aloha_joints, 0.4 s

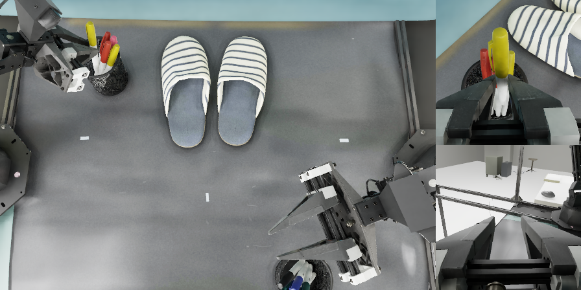R joints 20 -21 59 -2 -43 -3, -138 -99 277, -37 93 8, 93 36 8, 27. L joints 42 -28 60 -1 10 1, 211 227 146, 49 -56 -67, -75 -66 0, 10. Camera -159 -21 784, 28 1 -96, 2 -100 -1
[0.727, -0.493, 1.051, -0.016, 0.173, 0.011, 0.15, 0.355, -0.369, 1.035, -0.041, -0.752, -0.056, 0.42]

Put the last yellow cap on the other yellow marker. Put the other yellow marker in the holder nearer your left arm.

[0.726, -0.438, 1.105, -0.036, 0.073, 0.034, 0.00, 0.353, -0.375, 1.054, -0.040, -0.760, -0.050, 0.41]
